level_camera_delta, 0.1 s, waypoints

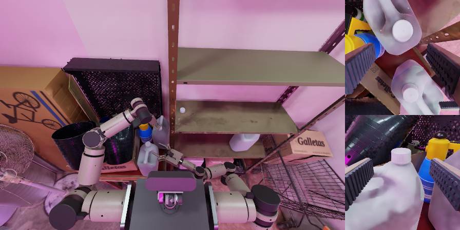R -82 863 401, -85 14 50, 51 0 86, 66. L -95 781 527, 19 95 23, 78 -1 -62, 60. Camera 1147, 2 78 62, 100 -3 0

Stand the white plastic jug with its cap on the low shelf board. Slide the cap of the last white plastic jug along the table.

R501500500499499500501 L504495517503527498499
